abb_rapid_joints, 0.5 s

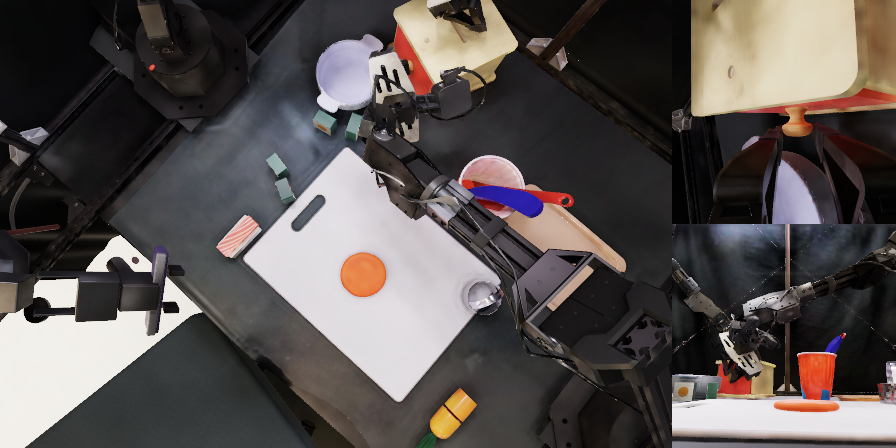R joints -7 52 -32 -61 54 152, 217 163 58, 76 34 -56, -24 -65 -72, 23. L joints 54 8 23 -60 28 80, 347 112 127, 26 -71 -66, 94 35 -1, 53. Camera -106 10 705, 8 10 -99, 66 -75 -2
T_ROB_R: MoveAbsJ [-6.9,52.2,-32.2,-61.5,54.3,151.9], vmax, fine, tool0;
T_ROB_R: g_MoveTo 22.8;
T_ROB_L: MoveAbsJ [53.5,8.2,23.4,-60.0,28.3,80.3], vmax, fine, tool0;
T_ROB_L: g_MoveTo 52.8;

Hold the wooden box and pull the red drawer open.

T_ROB_R: MoveAbsJ [-8.3,48.3,-24.5,-64.0,49.7,154.1], vmax, fine, tool0;
T_ROB_R: g_MoveTo 0.0;
